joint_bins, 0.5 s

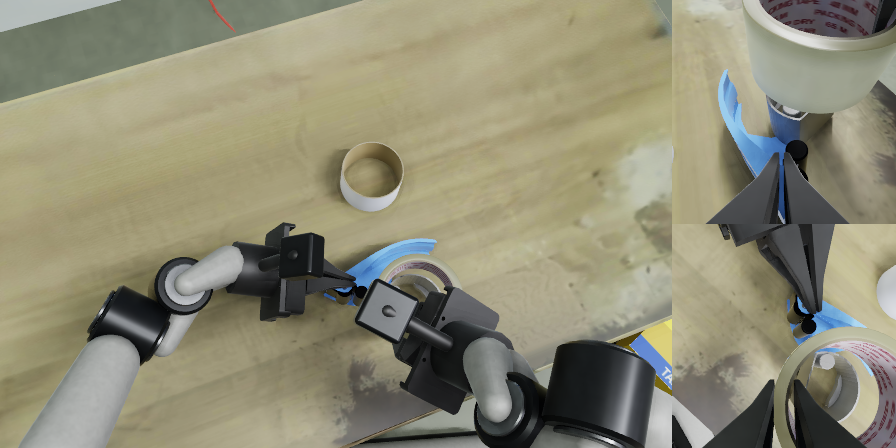R joints -10 22 -52 -139 23 87 12, 334 73 123, 37 41 -84, 85 -51 12, 12. L joints -20 53 -41 -84 27 -26 -68, 402 123 64, -8 -91 -40, -99 10 -4, 3. Camera 252 166 726, 32 -5 -95, -7 -100 4

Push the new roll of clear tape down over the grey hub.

135 127 123 128 100 127 111 0 128 128 128 128 128 128 128 7
